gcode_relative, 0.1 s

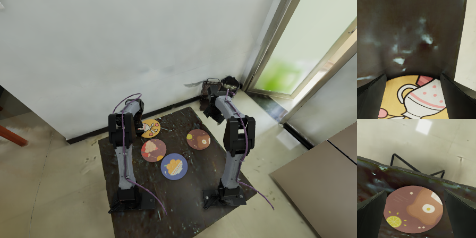R 428 -238 113, 28 -32 -90, -74 -67 1, 81. L 418 269 17, -15 37 -92, 91 41 1, 76. Camera -117 13 827, 62 -3 -79, -4 -100 1

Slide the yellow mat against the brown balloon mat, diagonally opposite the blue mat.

T1 G91 G1 X0.0 Y0.0 Z0.0 A0.0 B0.0 C0.0 S82.5
T2 G91 G1 X4.6 Y-10.2 Z0.1 A0.2 B0.0 C-3.8 S75.9
